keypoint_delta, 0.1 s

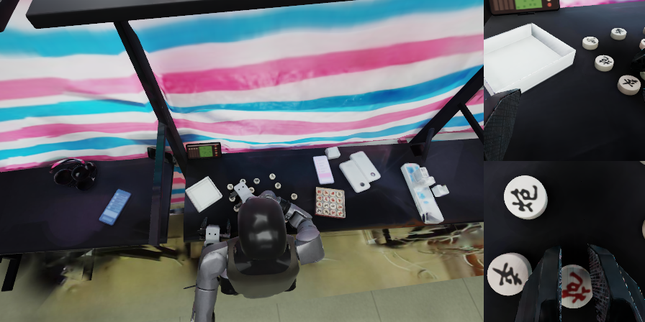R -16 1058 371, -30 86 41, 81 0 59, 16. L -115 992 270, 7 29 95, 100 3 -9, 82. Camera 1071, -2 88 47, 100 2 0

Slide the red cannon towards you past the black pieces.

R507497488501500500493500496 L500500500
